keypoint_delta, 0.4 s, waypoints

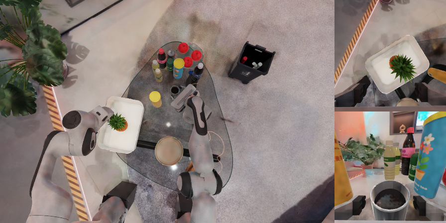R 44 1174 330, -70 32 65, 68 1 73, 76. L -361 915 76, 0 100 0, 66 0 75, 78. Camera 1234, -2 99 16, 100 2 0

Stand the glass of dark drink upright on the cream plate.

R493503507498499496504500503
